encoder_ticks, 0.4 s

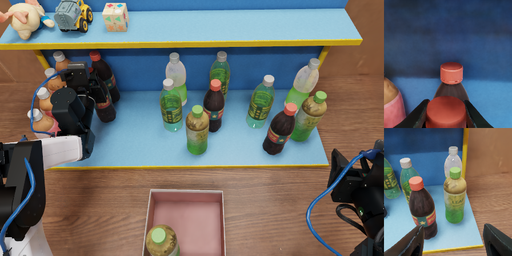R joints -34 35 34 -18 -27 -8, 263 -334 280, 95 -10 -28, -10 -99 0, 51. L joints 2 119 65 55 -1 1, 584 272 214, 100 5 2, 5 -100 0, 28. Camera 24 -21 741, 56 0 -83, -2 -100 -1
1664,2450,2437,1848,1740,1957,51,2066,3398,2784,2679,2038,2054,28

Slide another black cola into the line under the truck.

1664,2450,2437,1848,1740,1957,51,2072,3430,2788,2749,2044,2053,0
